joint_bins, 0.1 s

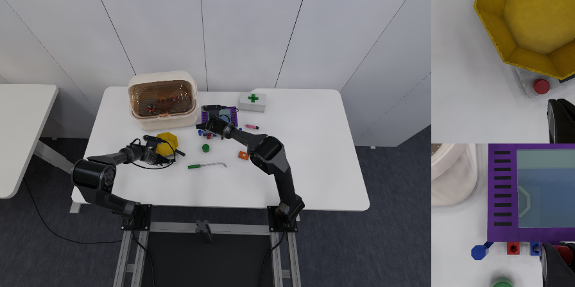R joints 45 121 -89 -34 44 62, 407 -16 122, 49 3 -87, 6 -100 0, 13. L joints -13 88 -29 -1 19 1, 248 252 75, 25 -6 -97, -22 -98 0, 0. Camera -175 -42 1079, 45 2 -89, 1 -100 -2

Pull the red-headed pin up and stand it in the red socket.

128 125 122 132 135 122 0 128 128 128 128 128 128 1
